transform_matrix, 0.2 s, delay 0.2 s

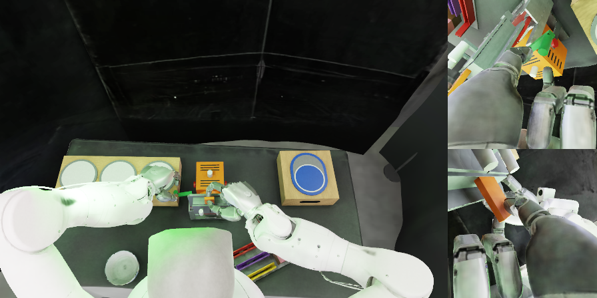R 378 -3 290, 13 77 -62, -96 -6 -28, 8, tips -42 -86 193, -42 -101 193, -26 -78 97, -6 -80 91, 13 -87 80. L 429 109 220, 2 -26 -97, 100 7 0, 29, tips -45 78 195, -45 114 195, -25 78 97, -4 81 92, 15 85 82. Camera 48 -43 1220, 48 0 -88, 4 -100 2
right matrix: 0.253 -0.959 0.131 0.378 -0.633 -0.061 0.772 -0.003 -0.732 -0.278 -0.622 0.290; gripper: 0.008; thumb: -0.042 -0.086 0.193; index: -0.042 -0.101 0.193; middle: -0.026 -0.078 0.097; ring: -0.006 -0.080 0.091; little: 0.013 -0.087 0.080
left matrix: -0.065 0.998 0.015 0.429 0.963 0.067 -0.259 0.109 -0.260 -0.002 -0.966 0.220; gripper: 0.029; thumb: -0.045 0.078 0.195; index: -0.045 0.114 0.195; middle: -0.025 0.078 0.097; ring: -0.004 0.081 0.092; little: 0.015 0.085 0.082

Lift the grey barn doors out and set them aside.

right matrix: 0.165 -0.984 0.069 0.372 -0.639 -0.053 0.768 -0.004 -0.752 -0.171 -0.637 0.298; gripper: 0.000; thumb: -0.042 -0.087 0.193; index: -0.042 -0.102 0.193
left matrix: -0.065 0.998 0.015 0.429 0.963 0.066 -0.259 0.109 -0.260 -0.003 -0.966 0.220; gripper: 0.032
